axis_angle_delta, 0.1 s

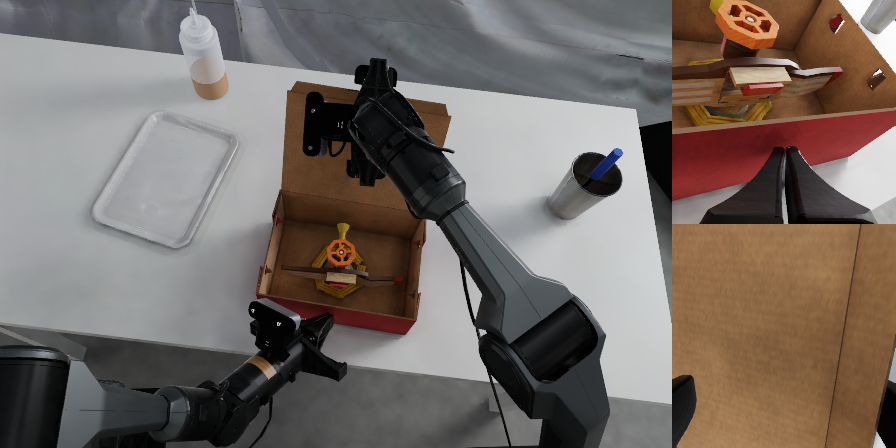R 444 3 242, 60 7 -79, 79 6 61, 97. L 184 20 80, 71 -51 -48, -36 -85 37, 0. Camera -2 14 851, 42 2 -91, 14 -99 5

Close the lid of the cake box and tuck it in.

right position: 0.4 -0.2 -0.6; rotation: -0.73 0.15 -0.67 0.9; gripper: 9.8
left position: 0.0 -0.4 0.2; rotation: -0.90 -0.15 -0.41 0.7
